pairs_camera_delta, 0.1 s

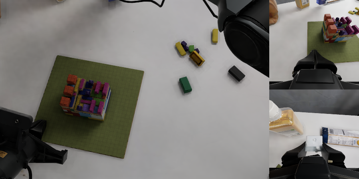R -41 -247 757, -17 -14 98, 94 -31 12, 39. L -184 72 709, 23 -38 90, 96 26 -14, 0. Camera 688, -2 -40 -92

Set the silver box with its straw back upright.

R: position x=+1 y=+2 z=+3 rotation rx=-0.5 ry=+0.5 rz=-0.3 grip=-6 | L: position x=-1 y=+5 z=+2 rotation rx=-1.8 ry=-0.3 rz=+0.1
